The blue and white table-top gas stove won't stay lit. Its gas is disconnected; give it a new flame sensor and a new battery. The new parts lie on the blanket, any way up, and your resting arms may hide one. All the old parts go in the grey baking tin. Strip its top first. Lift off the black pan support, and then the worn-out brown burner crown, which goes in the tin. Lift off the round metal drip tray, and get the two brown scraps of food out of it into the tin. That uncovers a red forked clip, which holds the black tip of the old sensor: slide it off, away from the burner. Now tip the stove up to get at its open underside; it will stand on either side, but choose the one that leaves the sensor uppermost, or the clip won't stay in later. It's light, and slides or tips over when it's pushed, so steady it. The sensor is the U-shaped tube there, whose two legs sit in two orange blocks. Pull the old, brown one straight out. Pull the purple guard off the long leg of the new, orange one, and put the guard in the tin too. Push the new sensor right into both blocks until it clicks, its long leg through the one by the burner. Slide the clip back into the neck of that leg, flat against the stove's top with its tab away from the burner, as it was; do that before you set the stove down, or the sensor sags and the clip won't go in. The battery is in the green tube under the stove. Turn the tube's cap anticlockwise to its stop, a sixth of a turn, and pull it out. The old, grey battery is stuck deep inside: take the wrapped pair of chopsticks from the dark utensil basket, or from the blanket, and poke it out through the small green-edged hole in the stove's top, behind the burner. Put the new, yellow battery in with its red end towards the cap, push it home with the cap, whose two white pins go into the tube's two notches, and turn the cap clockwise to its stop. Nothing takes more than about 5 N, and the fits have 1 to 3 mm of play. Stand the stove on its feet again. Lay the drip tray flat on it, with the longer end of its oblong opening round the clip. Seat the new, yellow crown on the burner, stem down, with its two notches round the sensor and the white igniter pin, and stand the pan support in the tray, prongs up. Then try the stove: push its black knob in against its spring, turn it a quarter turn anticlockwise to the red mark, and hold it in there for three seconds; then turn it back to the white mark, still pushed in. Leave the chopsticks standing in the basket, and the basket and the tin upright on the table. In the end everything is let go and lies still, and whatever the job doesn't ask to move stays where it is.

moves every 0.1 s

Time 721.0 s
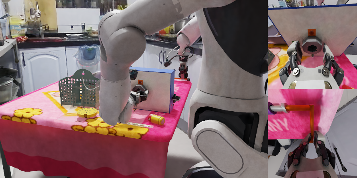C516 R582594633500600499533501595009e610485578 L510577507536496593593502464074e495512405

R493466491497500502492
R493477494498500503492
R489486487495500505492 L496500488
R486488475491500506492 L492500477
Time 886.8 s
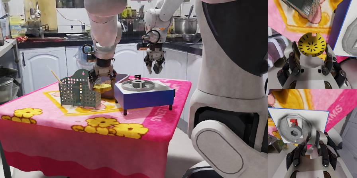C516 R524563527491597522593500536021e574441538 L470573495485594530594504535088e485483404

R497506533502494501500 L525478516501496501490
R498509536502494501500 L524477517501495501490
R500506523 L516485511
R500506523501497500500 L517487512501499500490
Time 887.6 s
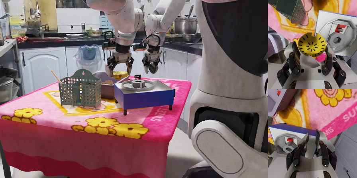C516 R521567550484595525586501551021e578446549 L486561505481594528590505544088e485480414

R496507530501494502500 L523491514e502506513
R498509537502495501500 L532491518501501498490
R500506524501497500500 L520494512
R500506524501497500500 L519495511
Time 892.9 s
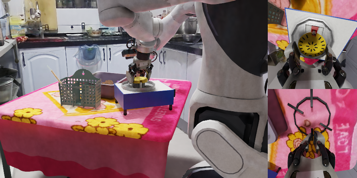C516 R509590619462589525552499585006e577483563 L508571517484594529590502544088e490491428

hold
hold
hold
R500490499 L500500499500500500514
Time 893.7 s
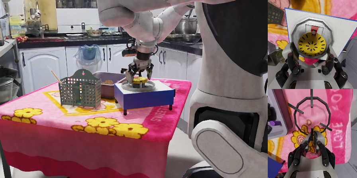C516 R509578619461589524552499586006e579471563 L508571516484594529590502543098e490490427

R510464504502499501494 L502484495
R517453505503497502494 L504468490
R516451504503497503494 L497468488503502501500
R514459498502498502494 L490478484506504501500
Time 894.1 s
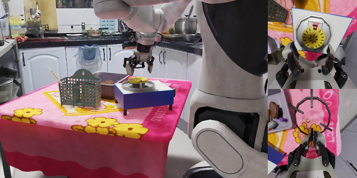C516 R515562619458587525549498587006e585457562 L508562512484594531591501542098e488486422

R511470496 L489487484505503501500
R508474490501499500494 L485492481507505502500
R507477482501498500494 L479495478509507503500
R505479481 L478500475508506502500
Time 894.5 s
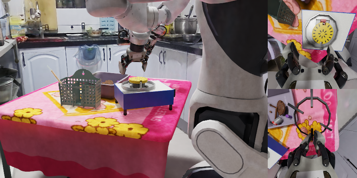C516 R518552614457587525547498588006e590446559 L500558504484589543594500534098e486484405

R504483476501498500494 L481501476508506501500e504507451
R502486470 L480500474508506502500e508507450
R501488466500498499494e509481489 L479500474508506502500
R500489465e509483489 L479500476508506502500
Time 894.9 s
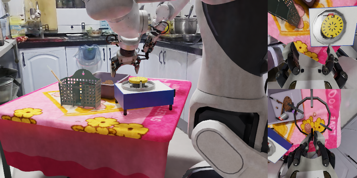C516 R519547602458587525545497589006e593439554 L492558495487582556597500524098e489485385

R499490463499499500494 L477500475508506502500
R499491463 L477501474508506501500
R499494478 L486501483504502501500
R499495478500498500494 L484502483504502501500
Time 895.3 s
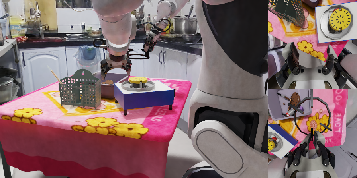C516 R519545590458588523545498589006e595434550 L485557487490575565599500516098e494483372

R499495471 L483499481508506502500
R498495462500499499494 L473502472508505502500
R499497477 L485502483504502501500
R499498478 L492503492
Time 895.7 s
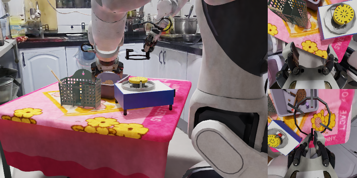C516 R519544578459588523544497590006e595430546 L478557480492569572599501510098e498482364

R500499471
R499500462499498500494
R499499477
R499500478
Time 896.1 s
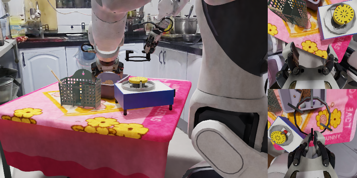C516 R519544567459588522544498590006e595428542 L478557480492569572599501510098e498482364

R499501471
R499502462
R499501477
R499501477
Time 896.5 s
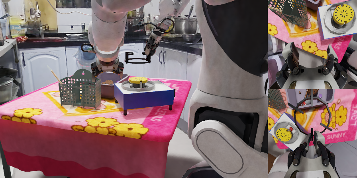C516 R519545556459588522544498590006e593427539 L478557480492569572599501510098e498482364

R499501470500501500494
R499502461
R499501477
R500502477
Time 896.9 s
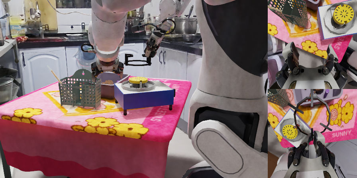C516 R518546544459589522545499590006e591427536 L478557480492569572599501510098e498482364

R500502470
R500503462
R499502477
R499502477500499499494
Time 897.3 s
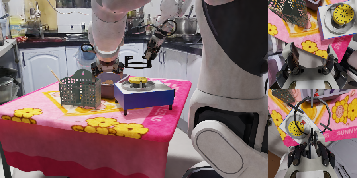C516 R518547533459589521545499589006e588427532 L478557480492569572599501510098e498482364

R500502470
R498502462
R500502476
R500503477
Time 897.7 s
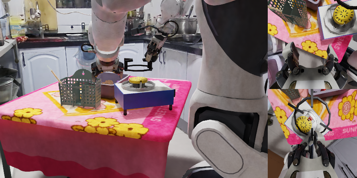C516 R518548521460589521545499589006e585427528 L478557480492569572599501510098e498482364

R500504472500500500494
R499504468
R498502479
R498508489
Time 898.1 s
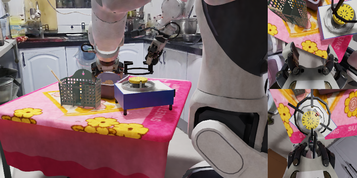C516 R518550512460589521545499590006e581429525 L478557480492569572599501510098e498482364

R499514495
R501515497e488512507
R500512499e491511509
R499509498
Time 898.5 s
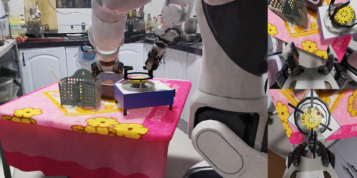C516 R518555510460589521545499590006e576433526 L478557480492569572599501510098e498482364

R499507499
R500507499
R500507500
R500507500e495508508
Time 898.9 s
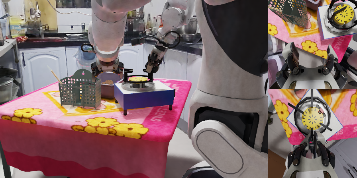C516 R518558510460589521544499590006e574435526 L478557480492569572599501510098e498482364

R499505501e496508510
R499503499
hold
hold
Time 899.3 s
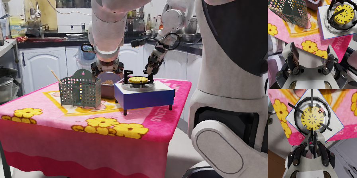C516 R518559509460589521544499590006e573437528 L478557480492569572599501510098e498482364

R499499501
R499499501
R499499500
hold
R499501500
R499503500501501500494
R500505500
R500506500
R500506500e496508507
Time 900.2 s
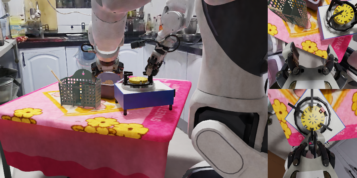C516 R518561509460589522545498589006e572438528 L478557480492569572599501510098e498482364

R500506501e496509509
R501504502499494500494
R501501505500487500494
R504501509500486499494
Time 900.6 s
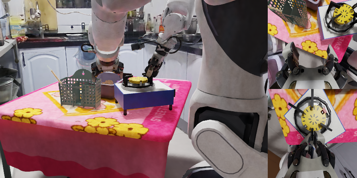C516 R518562510458589516533499594006e572439532 L478557480492569572599501510098e498482364

R504500509500487500494
R502500507501492500494
R501502505
R500505502
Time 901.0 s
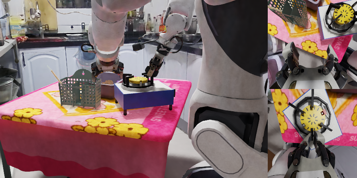C516 R519563511457589512524498597006e574438533 L478557480492569572599501510098e498482364

R500506501
R500504501
hold
hold
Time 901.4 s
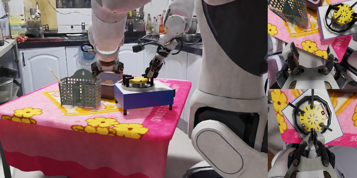C516 R519564511457589512524498597006e573439533 L478557480492569572599501510098e498482365

hold
R500500501500500500522 L502510511499507500460
R500500501500500500522 L503521521498514500460
R500500500500500500517 L502519520498512500460
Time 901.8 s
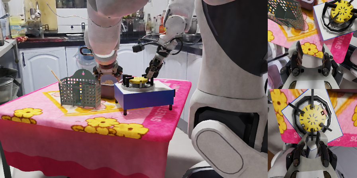C516 R519564512457589512524498597025e573439533 L479562485501571571600501498061e495484371

L501520519498511500460
L502523523498514501462
L502520519498511501477
R507487499 L501519519498511500484
